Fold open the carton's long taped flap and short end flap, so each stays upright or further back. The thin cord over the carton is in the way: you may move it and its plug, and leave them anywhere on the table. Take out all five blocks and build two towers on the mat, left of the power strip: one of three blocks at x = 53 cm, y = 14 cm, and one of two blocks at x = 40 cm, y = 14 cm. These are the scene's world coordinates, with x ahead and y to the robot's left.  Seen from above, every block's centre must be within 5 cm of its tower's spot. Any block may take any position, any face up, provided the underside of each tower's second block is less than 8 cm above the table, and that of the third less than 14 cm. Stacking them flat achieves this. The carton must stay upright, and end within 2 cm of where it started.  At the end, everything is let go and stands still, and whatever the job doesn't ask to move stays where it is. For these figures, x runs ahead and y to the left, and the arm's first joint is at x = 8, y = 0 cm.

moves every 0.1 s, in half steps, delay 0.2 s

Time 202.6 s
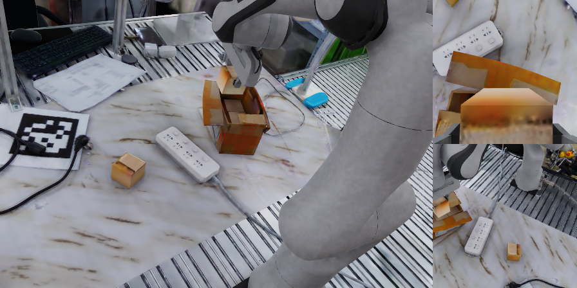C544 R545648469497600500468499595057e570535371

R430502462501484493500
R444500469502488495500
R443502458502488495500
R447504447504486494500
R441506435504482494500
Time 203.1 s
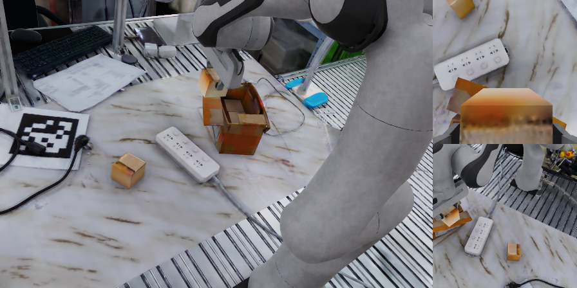C544 R534649464497600499459500591057e568535369

R455504446505486496500
R461506439505486496500
R469512433507486497500
R470516421507482497500
R479514435507486497500
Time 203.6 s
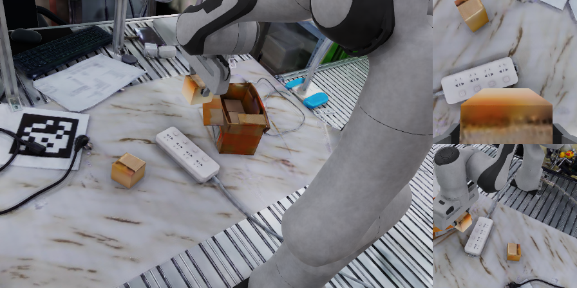C544 R523651453498600497449502586057e566534366

R483514429507486497500
R489516424508484498500
R489520415508482498500
R492516431508486498500
R492516426506484499500
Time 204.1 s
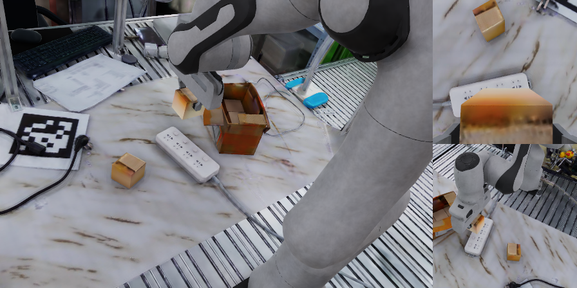C544 R519655440499600497441502580057e567532361

R492516425506482499500
R491518414506480499500
R493514433508484498500
R492514426508482498500
R492514425509482500500
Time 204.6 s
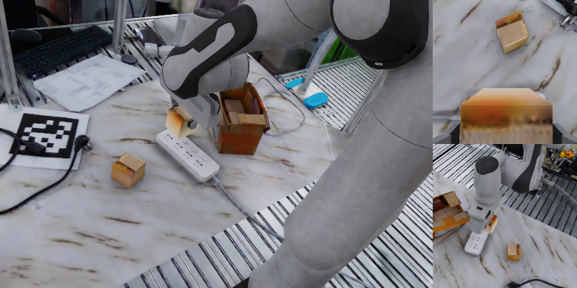C544 R517659426500600497433502574057e568531357

R489518415507480501500
R491512432507484501500
R491514427507482501500
R490514425507482501500
R487518415507480501500
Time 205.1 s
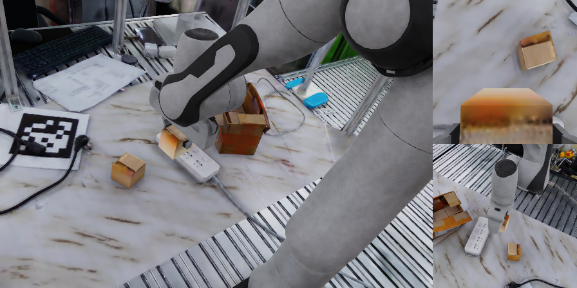C544 R515663413500600497426502567057e568530353

R490512434507484501500
R490514430507484501500
R488514426507484501500
R486518416505482502500
R489512433505486502500
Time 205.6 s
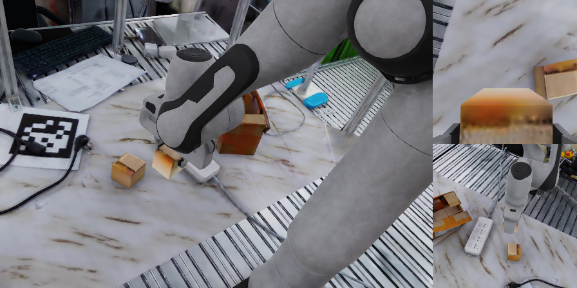C544 R513667400501600497419502559057e568529350

R487518429505486502500
R484522428506486504500
R483528424506484504500
R483548435505484502500
R484564452505484502500
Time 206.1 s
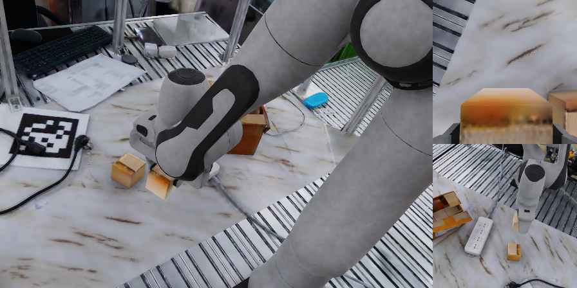C544 R511671386501600498413501549057e565530349

R485574472503486501500
R486564484501492502500
R486562493
R485556500
R481550502
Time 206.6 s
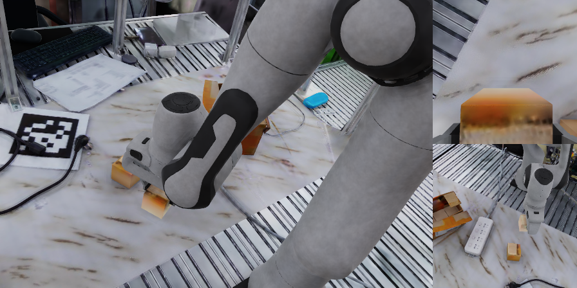C544 R511679380501600500409501541057e560532352

R479548503
R478540501
R478538501
R478536501
R481534502
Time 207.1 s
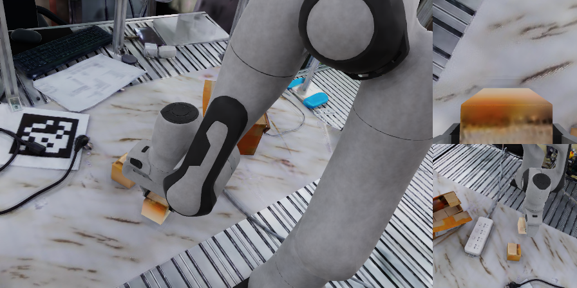C544 R511684380501600500409501541057e554535356

R481534502
R483536501
R482532499
R482528499
R482524499
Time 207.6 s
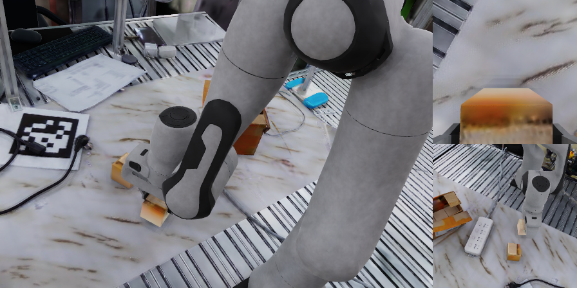C544 R511687380501600500409501541057e551536358

R483520501
R483518501
R485516500
R489514501
R494510501
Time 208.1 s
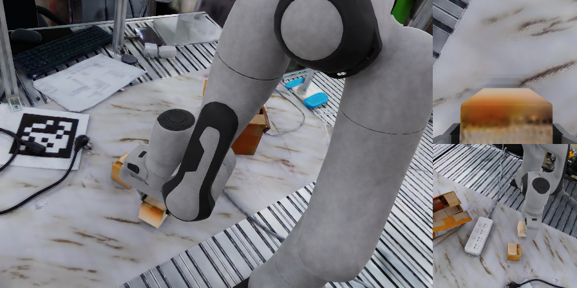C544 R509689380500600500409500541057e548538359

hold
hold
R502494499
R502492499
R502492499
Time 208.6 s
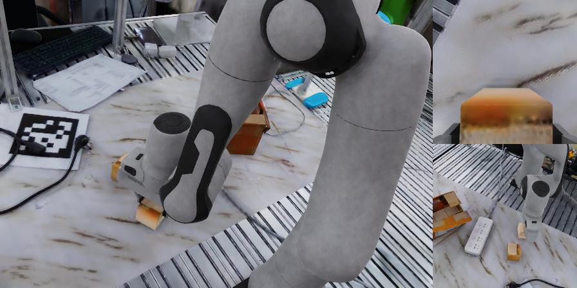C544 R508691380500600500409500542057e546540361

R502492499
R502492499
R502492499
R502492499
R502492499
R502492499500498500519
R502492499500498500519
R504494498500498500514
R507498497
R509500496
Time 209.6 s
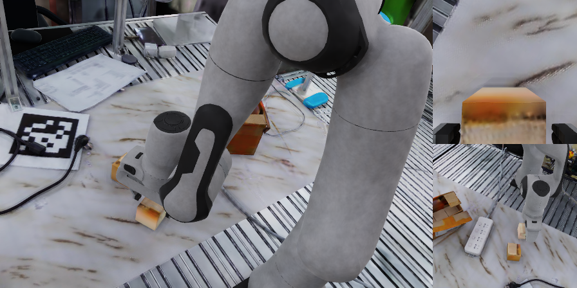C544 R507690381499600501409499541077e547539360

R509502496
R505502497
hold
hold
hold
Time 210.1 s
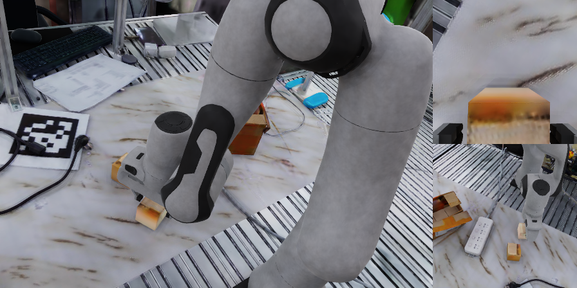C544 R508690380499600500409499541074e547539360

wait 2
R498486501
R498470501
R502450504499500498500
R505432506499502498500
R524406520497514495500
R541384532493524490500
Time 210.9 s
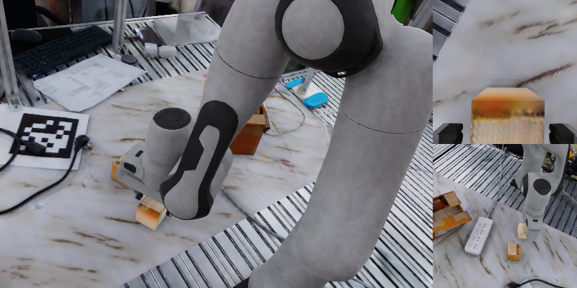C544 R508686380501600500409501541074e553536357

R549382559490532487500
R548386581490536487500
R536412591489534490500
R519440595488530492500
R507462591484528494500
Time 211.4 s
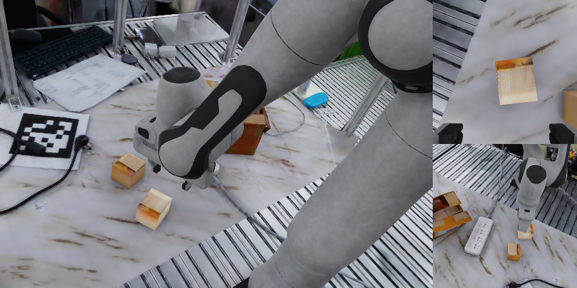C544 R517666391511599495418512555074e569528347

R498478591484526494500
R494484593483526492500
R492490596481524493500
R491494599481524493500
R490498604481526493500
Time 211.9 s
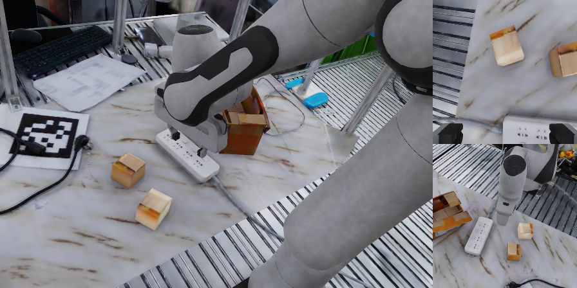C544 R523655407516598487429520567074e574528347

R489502604483526492500
R493504604481526493500
R498506605481528491500
R501506603481528491500
R512510598481530491500
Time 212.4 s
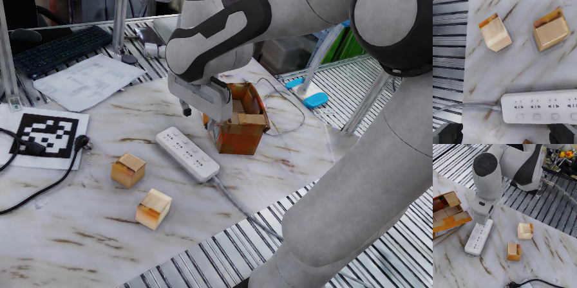C544 R527650423519596477440529574074e571530355

R519514595481532493500
R526518589481532493500
R535524581481532493500
R541528574480532496500
R544532568480532496500
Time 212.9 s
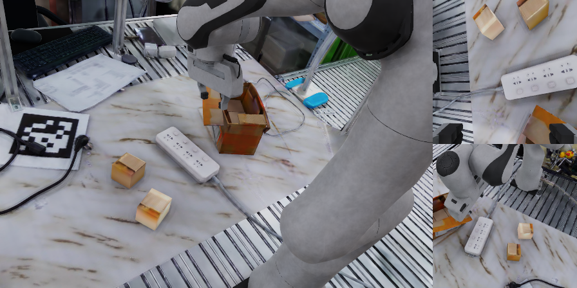C544 R537646438521592466454540579074e569533365

R548536561481532498500
R553538557481530498500
R554540554481530498500
R555542552482528499500
R550544552485526500500
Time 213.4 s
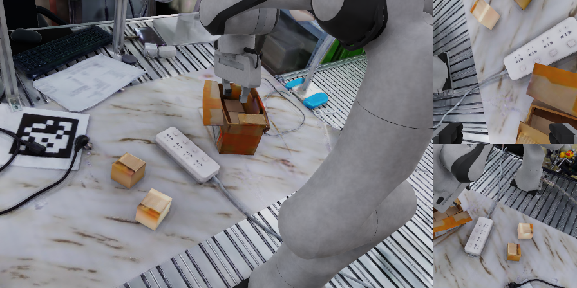C544 R551647446519587455469549582074e570536372

R542544549485522500500
R528542542487518501500
R512550536491512504500
R499556531494508505500
R490558527494504507500
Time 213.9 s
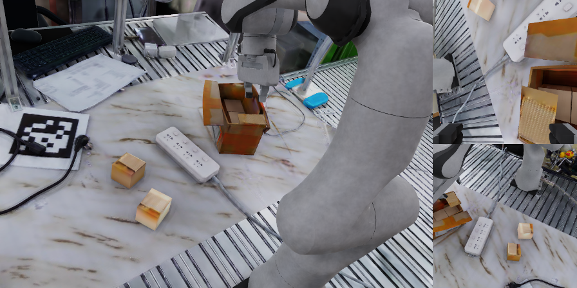C544 R566649452515583446483556581074e571540380

R487556524496504506500
R488554526496502506500
R488552526499504507500
R488550527499502507500
R488552527501504506500
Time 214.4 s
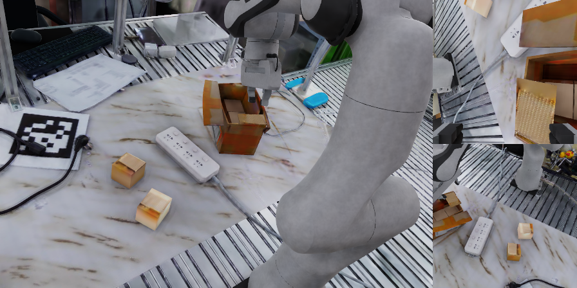C544 R568653452515581444484558580074e571542383

R488550527502502508500
R486546526502502508500
R483542525502502508500
R480540524502502508500
R479538525502502508500
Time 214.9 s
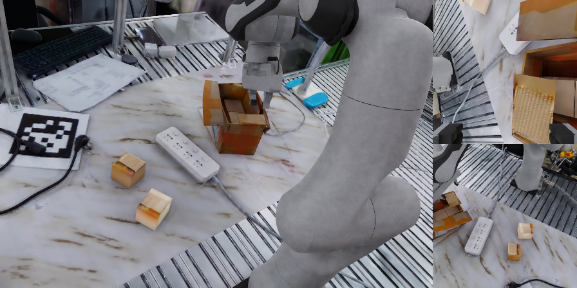C544 R570655453514581443484558580074e571544385

R478538523502502508500
R483536521
R489530514
R494520507
R496508502
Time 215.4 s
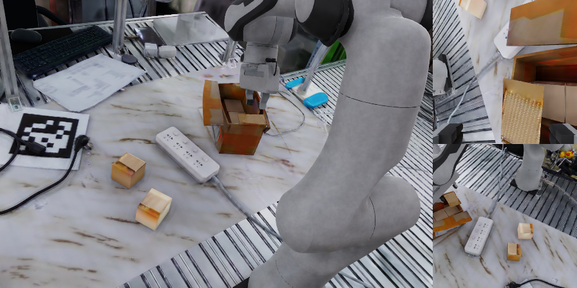C544 R567659456511582444483557580074e570545387

R497496497
R497490497
R497488495
R499490494
R501490493
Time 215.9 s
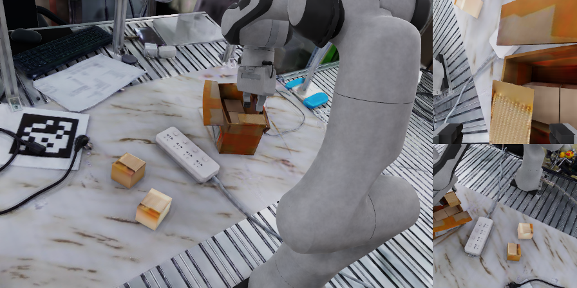C544 R567661457511582444483557580074e569548389

R503490492
R501490493
R500492491
R500494491
R501498488
R502500490
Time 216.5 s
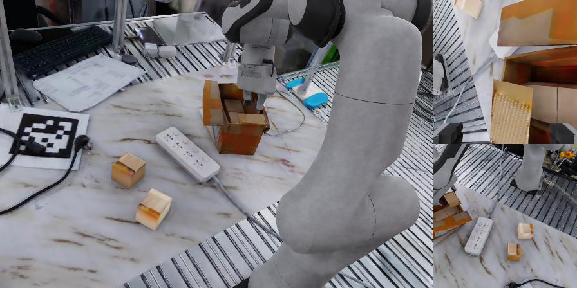C544 R567660457511582444483557580074e569547389

R501502493
R500502496
hold
hold
hold
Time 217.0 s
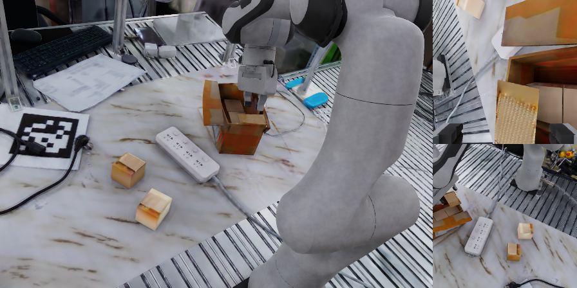C544 R567660455511582443483558580074e569547388

hold
R500516500
R501530497
R503544483
R504556476502500499500
R504544472
R504528472
R502504481
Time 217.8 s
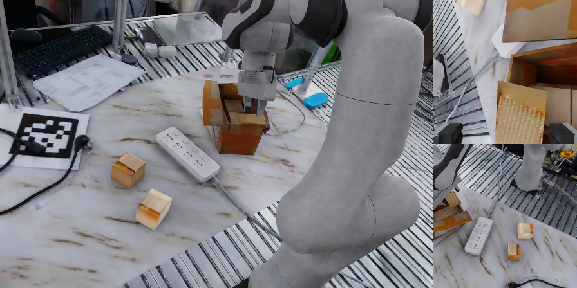C544 R568664452511581443483558580074e569546388

R499486489
R499472494
R499462494
R501458488
R503456483
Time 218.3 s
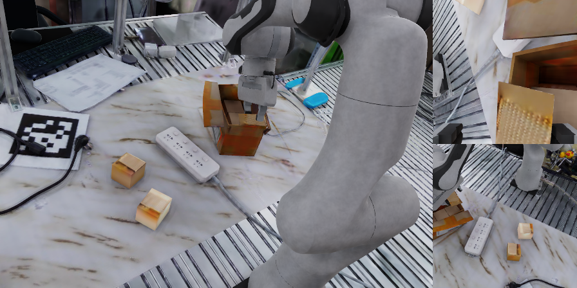C544 R568663450510582444483557580074e570545386

R506458475
R508460470
R512464464
R515466460499500494500
R516472453501498493500
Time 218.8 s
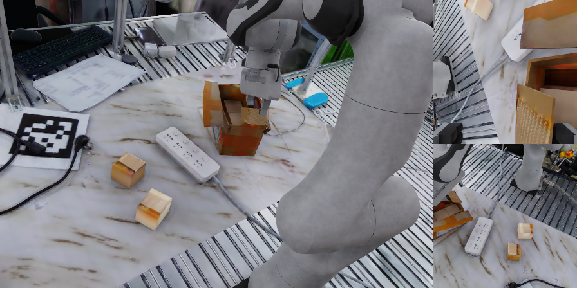C544 R568656447509582444482557580074e572541381

R519478450500498491500
R521488444500498491500
R521498446502498490500
R519502460502498490500
R519512469505498491500
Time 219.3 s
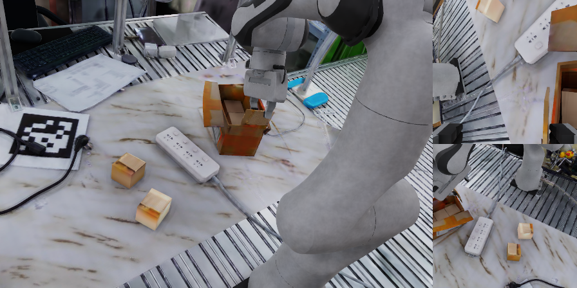C544 R569652439508581442482558580074e574537375

R517516479505498491500
R517520484505498491500
R516518488505496491500
R515516493507496490500
R514516496507496490500
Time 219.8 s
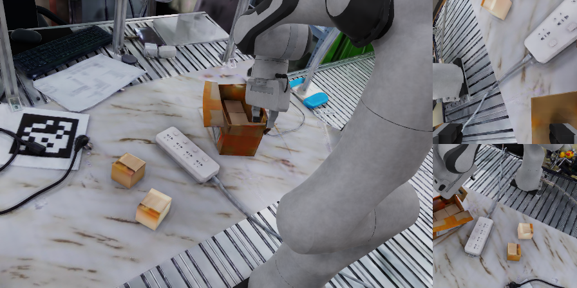C544 R570655432507581441483559579074e575535371

R512516497507496490500
R514518496505498491500
R513514499505498491500
R512510503505498491500
R511506506506498493500
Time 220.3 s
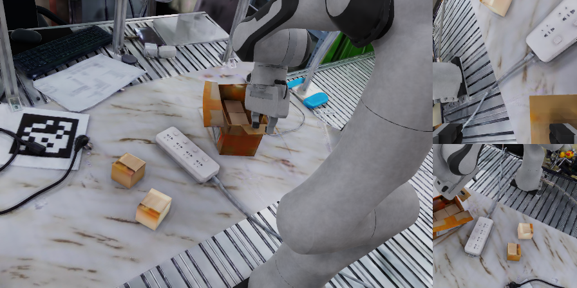C544 R570657430508581442483559579074e575535371

R510504508506498493500
R510504508506498493500
R510504508506498493500
R510502507506498493500
R506502504504498494500
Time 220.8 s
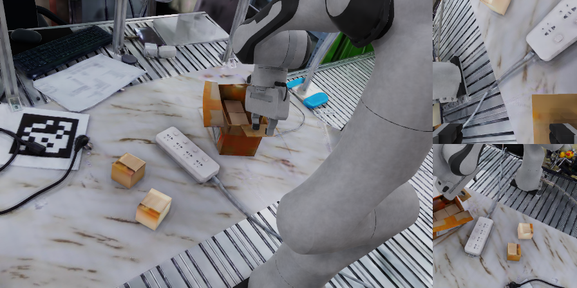C544 R571658430509581443483558580074e575535371

hold
hold
hold
hold
hold
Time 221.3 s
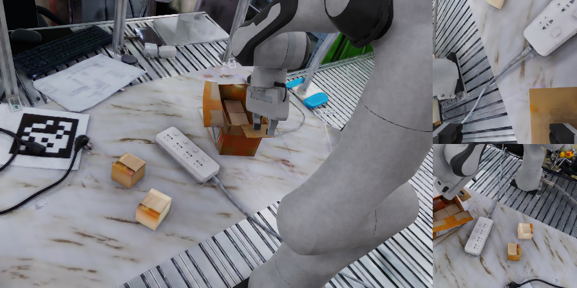C544 R572658431512582444484557580074e575535371

R496478515500500500492
R492458530501500502492
R480462558505500502495
R471472581510500502506
R466488593510498502500
R460514595511500506500
